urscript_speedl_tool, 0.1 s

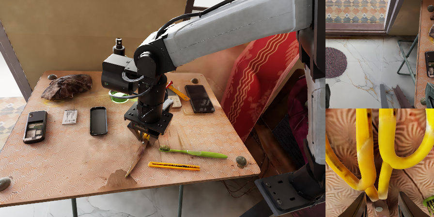R 11 389 294, 1 100 -2, 92 -2 -38, 33. L -488 94 243, -11 89 45, 96 -1 26, 98. Camera 402, 9 68 73, 99 -14 0

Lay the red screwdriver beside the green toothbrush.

speedl(in_tool([0.006, 0.001, -0.121, 0.00, 0.00, 0.00]), a=5) # right
rq_move(167) # right
speedl(in_tool([0.000, 0.000, 0.000, 0.00, 0.00, 0.00]), a=5) # left
rq_move(0) # left
